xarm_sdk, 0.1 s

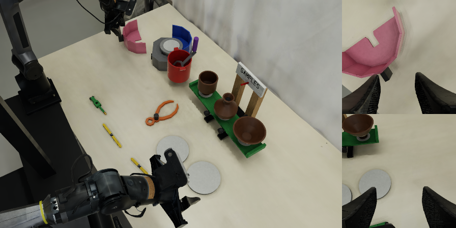R 212 -335 216, 73 -13 -67, -18 -98 0, 56. L 363 375 123, 20 5 -98, -68 -71 -18, 43. Camera 48 -518 870, 30 48 -82, 85 -52 1
right.set_servo_cartesian([211.8, -335.0, 215.7, 180.0, -47.7, -10.1])
right.set_gripper_position(475)
left.set_servo_cartesian([362.6, 374.6, 122.6, -169.6, -6.0, -45.2])
left.set_gripper_position(368)

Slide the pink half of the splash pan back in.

right.set_servo_cartesian([211.8, -334.9, 215.7, 180.0, -47.7, -10.2])
right.set_gripper_position(481)
left.set_servo_cartesian([356.6, 389.3, 124.4, -173.4, -11.8, -33.1])
left.set_gripper_position(365)
